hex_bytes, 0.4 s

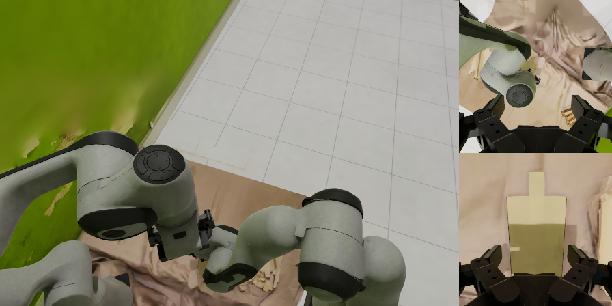R -74 1142 252, 0 100 0, 99 0 -11, 85. L -100 666 190, -1 100 -4, -95 -2 -31, 85. Camera 1173, 1 84 54, 100 -1 0

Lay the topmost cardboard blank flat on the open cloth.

82480A8BC80080080000A800800800800800800001
